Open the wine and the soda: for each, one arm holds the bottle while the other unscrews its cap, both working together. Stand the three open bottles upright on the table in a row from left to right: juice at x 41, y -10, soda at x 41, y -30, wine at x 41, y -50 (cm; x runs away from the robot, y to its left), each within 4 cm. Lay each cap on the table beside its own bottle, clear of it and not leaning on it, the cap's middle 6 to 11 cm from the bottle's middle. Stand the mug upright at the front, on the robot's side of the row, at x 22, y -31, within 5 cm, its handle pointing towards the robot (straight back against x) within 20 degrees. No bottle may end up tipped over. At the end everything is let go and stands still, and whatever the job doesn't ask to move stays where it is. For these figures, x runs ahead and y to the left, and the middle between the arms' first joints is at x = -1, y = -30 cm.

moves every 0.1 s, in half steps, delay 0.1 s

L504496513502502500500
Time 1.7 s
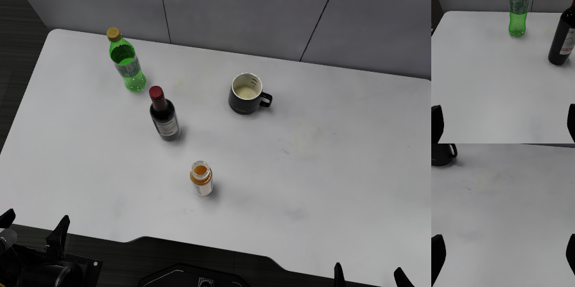C571 R570659244508551585600498492100 L418657269508556582599500490099

L509494527502504500500
L525488561506510499500
L538484591508514499500
L558488620512520498500
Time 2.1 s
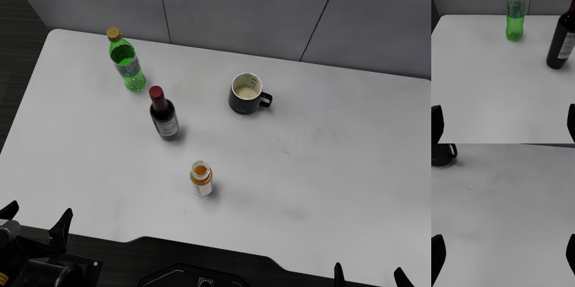C571 R570659244508551585600498492100 L420656276511555583599500487099

L571494636515524495500
L583510638519526495500
L588520631521524492500
L592536616521524492500
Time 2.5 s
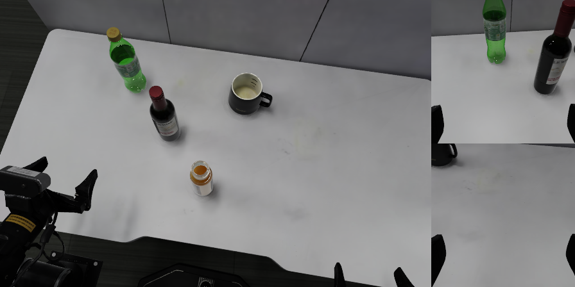C571 R570659244508551585600498492100 L431657295522550584597500475099

L591548602521522490500
L590560582521520490500
L587568564520520488500
L578572541521518490500
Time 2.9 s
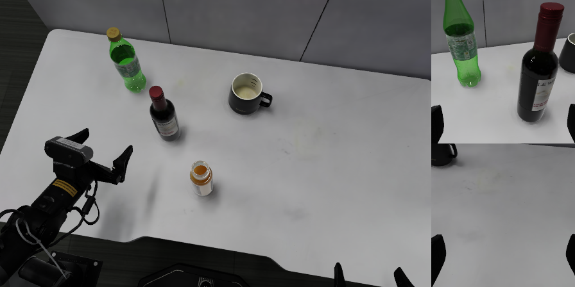C571 R570659244508551585600498492100 L447669313535541584592499462099

L571574524521518490500
L560562516519516493500
L549550516517512493500
L540530521511508496500
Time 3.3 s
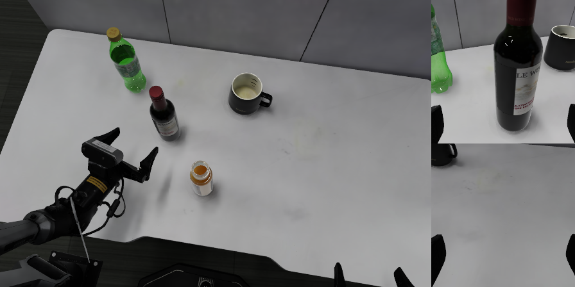C571 R570659244508551585600498492100 L457683316544534583589499454099

L531518527508504497500
L520504523
L513498514
L507496507
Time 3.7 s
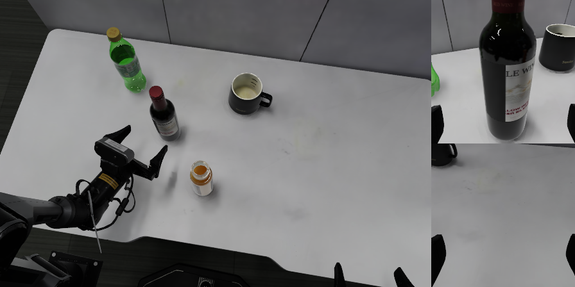C571 R570659244508551585600498492100 L460686319545532583588499452099

L505496505
L505496505
L505496505
L503498504
hold
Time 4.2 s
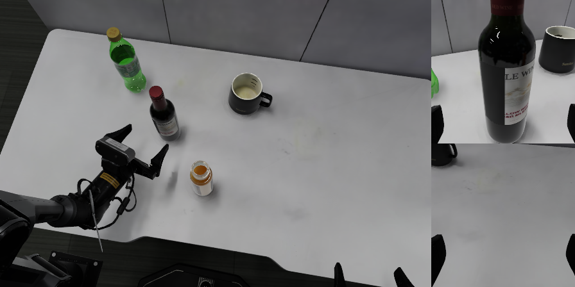C571 R570659244508551585600498492100 L461685319545532583588499452099

hold
hold
hold
L506502509
L511504516
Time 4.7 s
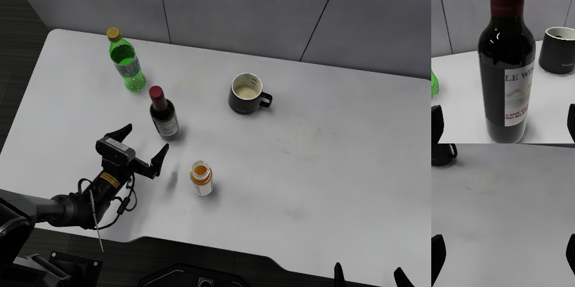C571 R570659244508551585600498492100 L461685320546531583588499452099

L523510537
L531518551
L538524562
L538526562
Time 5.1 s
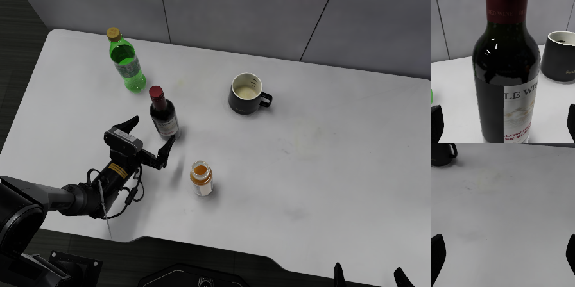C571 R570659244508551585600498492100 L466687328546529584588499452099

L531522551
L523520539
L514516524
L508512513
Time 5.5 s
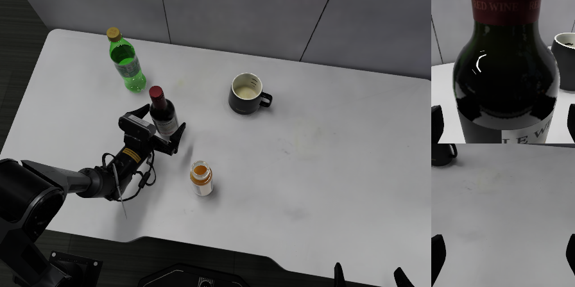C571 R570659244508551585600498492100 L471689335546530584588499452099

L503508506
L500506500
L500506498
L500506498
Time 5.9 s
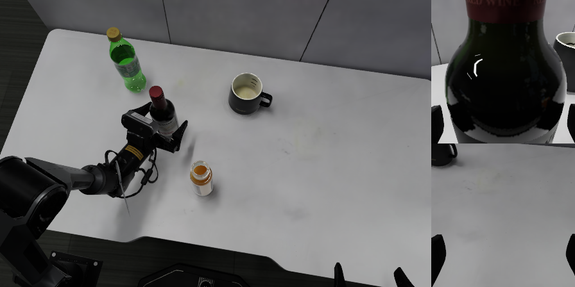C571 R570659244508551585600498492100 L472690337546530584588499452099

L500506498
L498504498
L498504500
L500502500
hold
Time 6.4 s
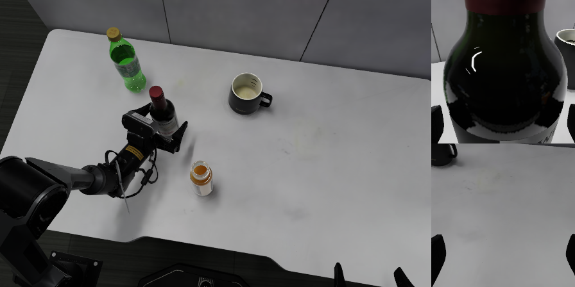C571 R570659244508551585600498492100 L472691336546531583588499452099

hold
L500500500502502500460
L500500500502502500460
L500498500502500500460
L498496500502500500460
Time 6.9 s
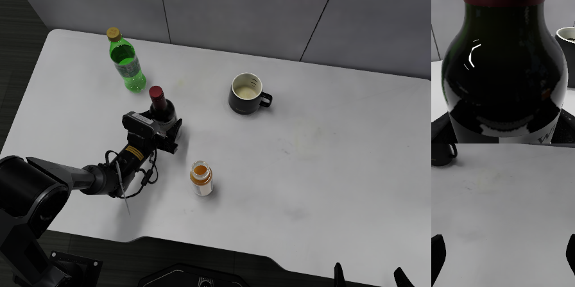C571 R570659244508551585600498492100 L471691336546532583588499452063

L500496500502500500460
L500496500502502500460
L500496500502500500460
hold
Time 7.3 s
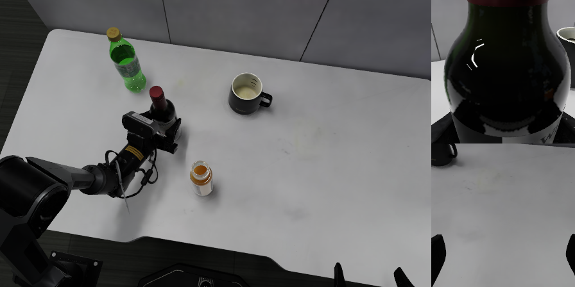C571 R570659244508551585600498492100 L471691336546532583588499452061

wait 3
L500472502506500497490
L500448502509500494490
L500430502513500494490
L503414506517500491490
L506416511518500489490
L509420515520500486490
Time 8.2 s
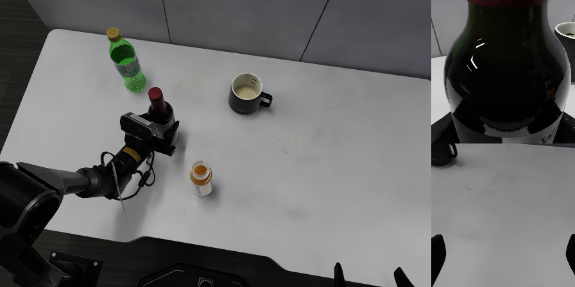C571 R570659244508551585600498492100 L470690334545535582588500452061

L509430517520500486490
L507436515518500489490
L507438515518500489490
L507438515518500489490
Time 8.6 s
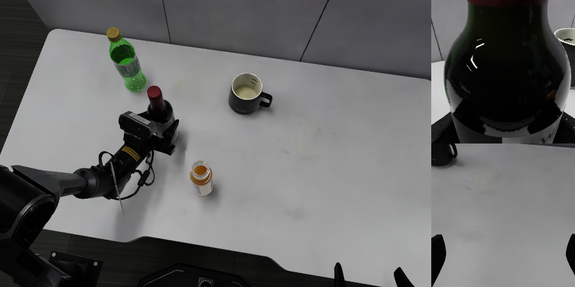C571 R570659244508551585600498492100 L470688334545534583588500452061

L507444515516500489490
L506458513513498492490
L506474509507498495490
L501488506
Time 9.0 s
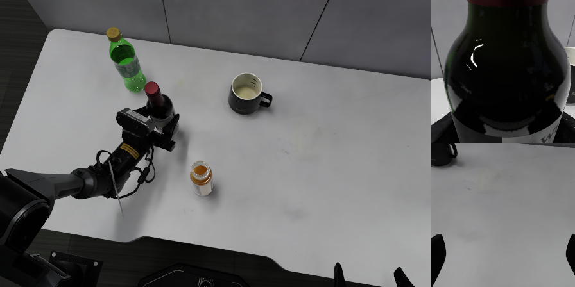C571 R570659244508551585600498492100 L471681336547526584587500451061

L500496502
hold
hold
hold
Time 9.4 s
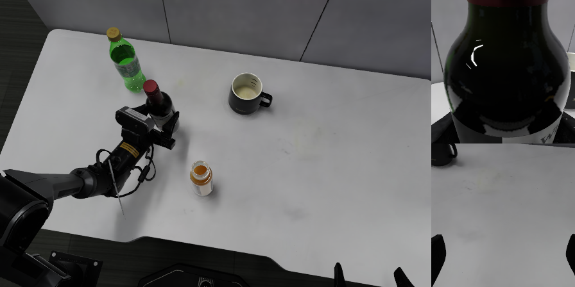C571 R570659244508551585600498492100 L471680336546525585588500452061

hold
hold
hold
hold
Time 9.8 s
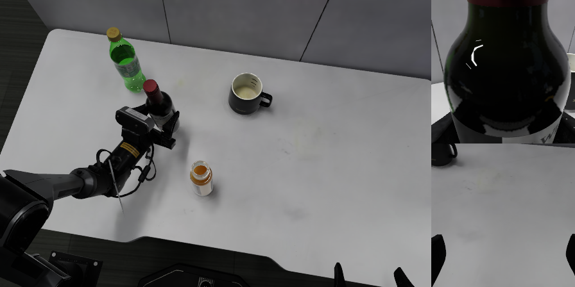C571 R570659244508551585600498492100 L471680336546525585588500452061

hold
hold
hold
R500500500500500500460 L513496504502504500490
R500500500500500500460 L525490506502508502490
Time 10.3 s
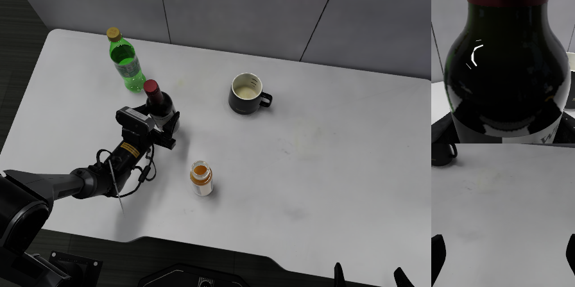C571 R570659244508551585600498492085 L472680336546525585588499452061

R500500500500500500467 L558476508505516503490
R500500500500500500486 L587466507505522507490
L620448501508530511490
L637434496510534512490
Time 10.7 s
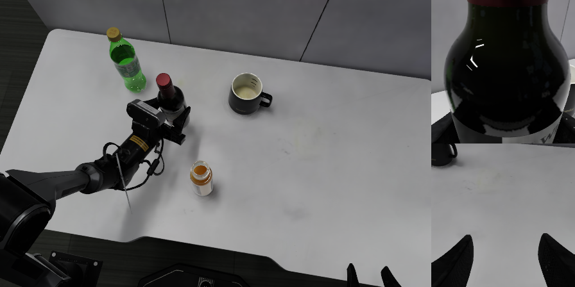C571 R570659244508551585600498492053 L481676338552524582584501446061

L645430480513536514490
L645428468515536514490
R498496502497504509500 L642438452515534514490
R498492502497508517500 L640448441516534511490
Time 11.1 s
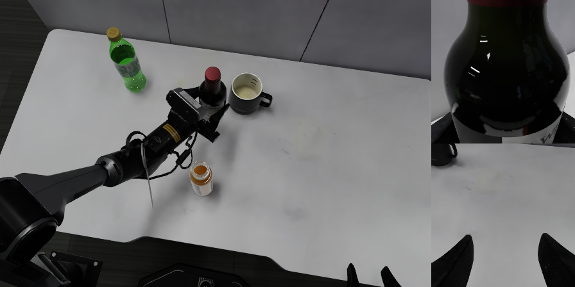C571 R570659244508551585600498492053 L506665336566523571571510430061

R497480509492518536500 L637468427516532509490
R497470515487526553500 L634484417514530510490
R492460526482538570500 L626498407514530510490
R491456532478548581500 L621506401514530508490
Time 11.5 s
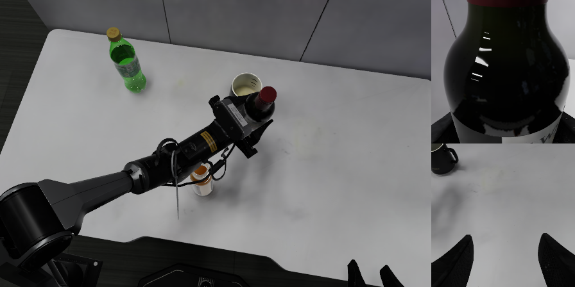C571 R570656245505557582596519482053 L529659323578520559555520419061

R491458542474558584500 L616518400518528507490
R486462549470564585500 L616528400521528506490
R489470551471562574500 L607558414526526510490
R487480539479546554500 L567544452519516505490
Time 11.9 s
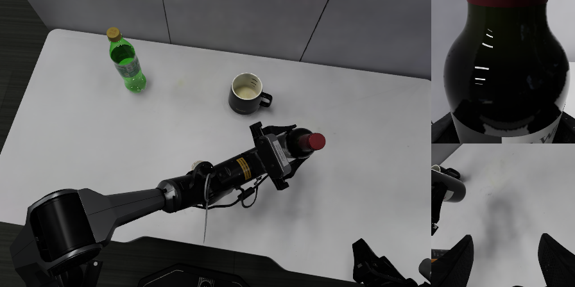C571 R568649252499569572568553450053 L549664305587520546539531413061

R483482544477552553500 L560558461521514504490
R484484556473562554500 L552568472523512504490
R479484567468574561500 L551578477525514504490
R478496569469570554500 L538566475521512504490
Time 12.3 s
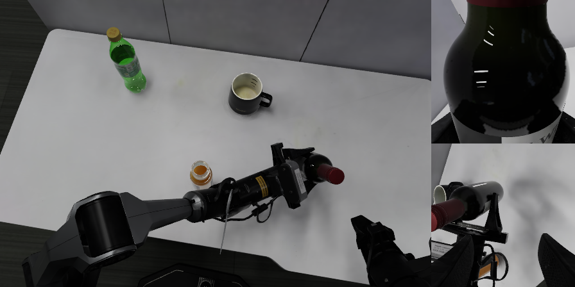C571 R564646260495578563528561426053 L559677298589521540529541414061

R477508565472564546500 L527550479515510503490
R484522549479542528500 L516516487512506500490
R490530534486522515500 L511488496509504494490
R495522519494508503500 L508474501507502493490
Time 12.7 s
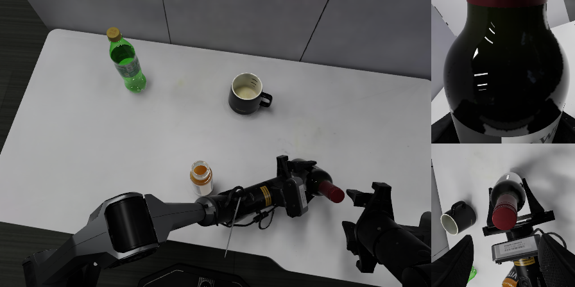C571 R562647270495585552488551415053 L562689294590524537522548415061

R496510513 L506472501505502491490
R499508506 L506478501505502493490
R501506504 L504480499503502495490
R503506504 L502484502
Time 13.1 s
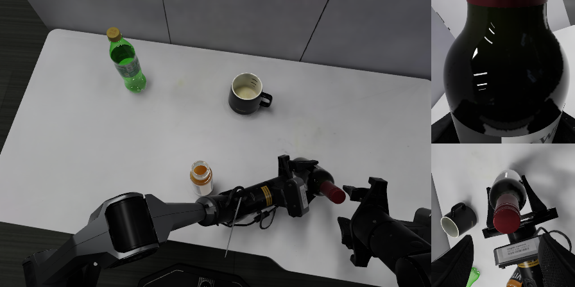C571 R561648272494585552485550415053 L563688294591522536522549416061

R503506504 L502488502
R503506504 L500490502
R502504502 L500492502
L498494502
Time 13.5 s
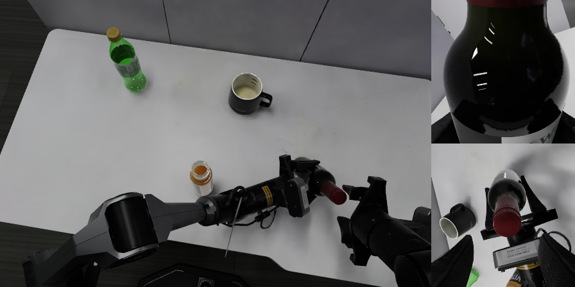C571 R561649272495586551485550415053 L563687294591521536522549416061

L498496502
hold
hold
hold
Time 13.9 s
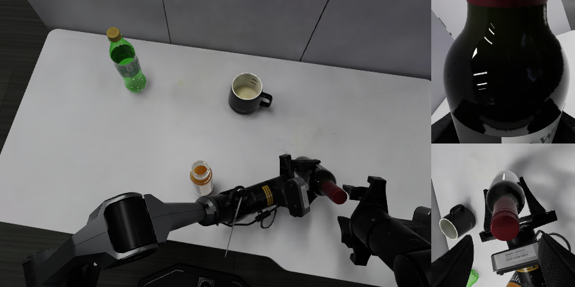C571 R561649272495586551485550415053 L563686294591520536522549416061

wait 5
R499506504
R499510506498498500500
R497522515498496498500
R496532521497494496500
R494536523497494494500
R494534525499494494500
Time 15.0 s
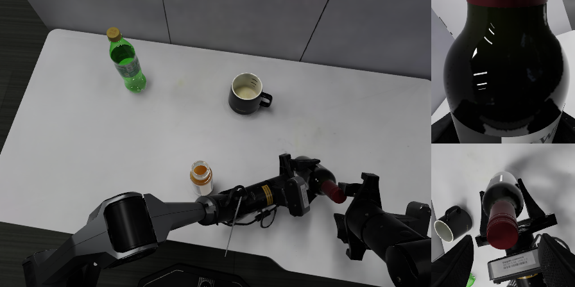C571 R560654274495587549487548413053 L563686295591520536522549416061

R497522519499496496500
R498514513
R499504506
hold
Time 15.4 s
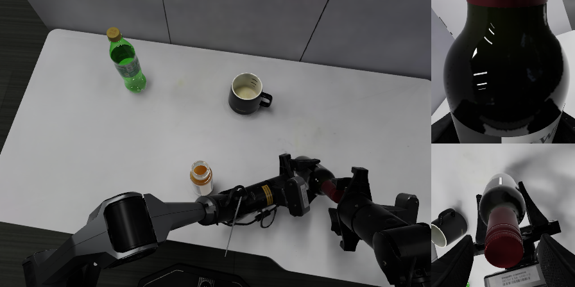C571 R560658277496588548489547412053 L563686295591520536523549416061

hold
hold
R500500500502498498460
R500500500502498498460
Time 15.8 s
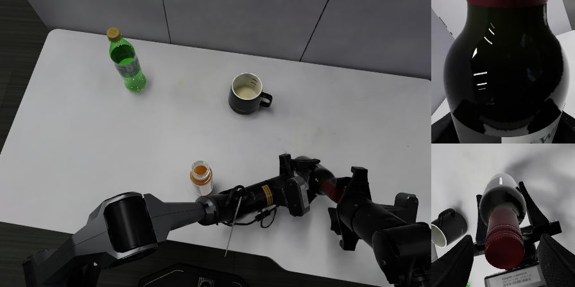C571 R560658278496588548489547412045 L563686295591520536523549416061

R500500500500500500463
R502498500500500500471
R502498500500500500471
R500500498500500500472
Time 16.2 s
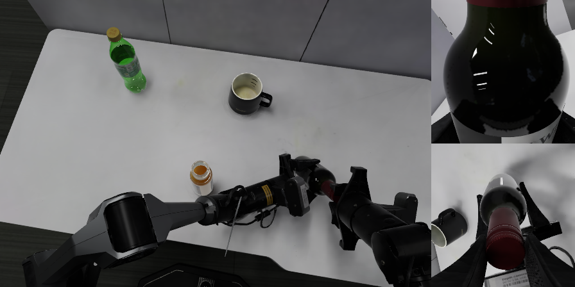C571 R560658278496588548490547412030 L563686295591520536522549416061

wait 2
R500500500501488494490
R500498500501476486490
R500498500503446469490
R500498498502422457490
R502498498502404445490
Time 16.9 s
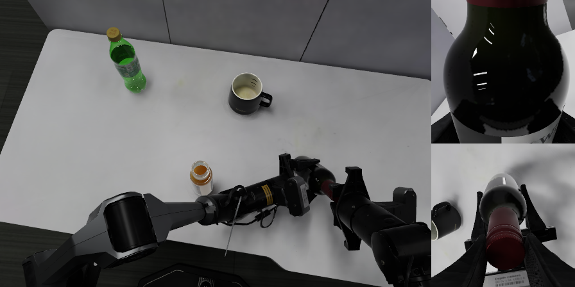C571 R560658278496588548509548413030 L563686295591520536523549416061

R502498498504396440490
R502498498503394438490
R502498498503392438490
R500496498505392438490
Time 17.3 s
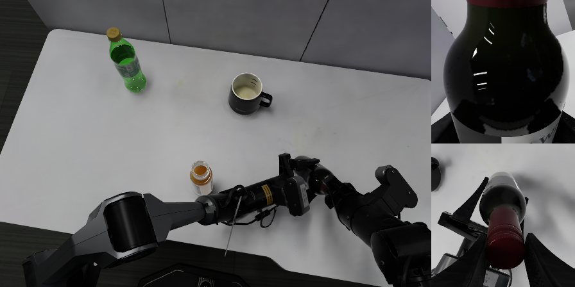C571 R560658278496588547569536437030 L563686295591520536523549416061

R500492498505392438490
R499490496505392438490
R499488496506392440490
R497488496506394440490
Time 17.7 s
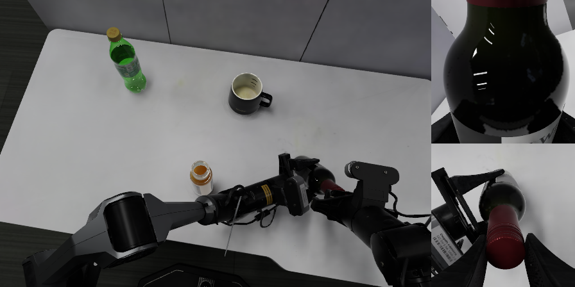C571 R560658278498588547599507492030 L563686295591521536523549416061

R497486496506394440490 L504498497
R497480492505408448490 L504498497
R498470488504420457490 L504498497
R498468488504450475490
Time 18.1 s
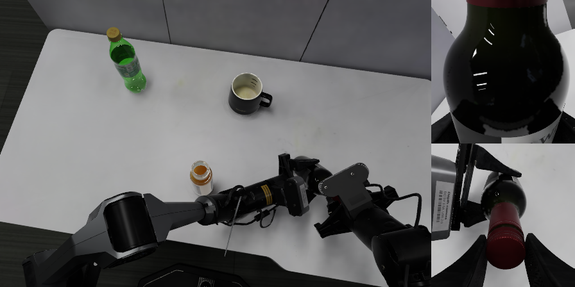C571 R560656277499588547582474552030 L563686295591521536522549416061

R496472489502476489490
R495480493502494500490
R495486497
R496488499
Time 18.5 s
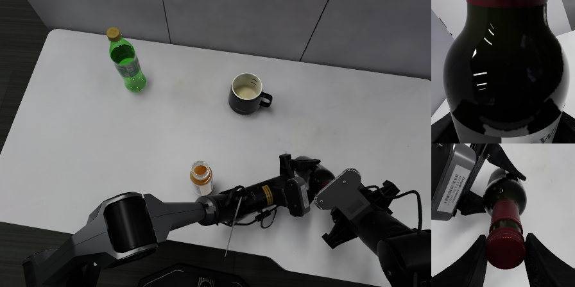C571 R560654275499589547574469560030 L563686294591520536522549416061

R496488499
R496488499
R496488499
R496490499
R496494499
